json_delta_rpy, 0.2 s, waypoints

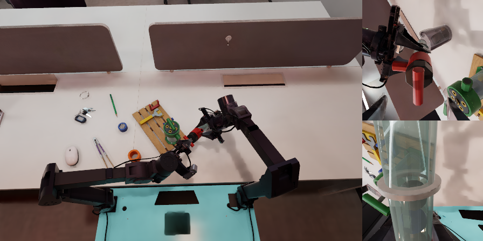R 273 -110 164, 7 67 -74, -71 -49 -51, 35. L 181 -42 225, 71 -55 -44, -15 49 -86, 65. Camera -112 -27 968, 48 0 -88, -3 -100 -1

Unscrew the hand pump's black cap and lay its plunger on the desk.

{"right": {"position": {"x": 0.0, "y": 0.2, "z": 0.3}, "rotation": {"roll": 0.0, "pitch": -0.1, "yaw": 0.0}, "grip": 0.00}, "left": {"position": {"x": 14.1, "y": -9.3, "z": -8.7}, "rotation": {"roll": 0.3, "pitch": -0.4, "yaw": -1.5}, "grip": 0.75}}
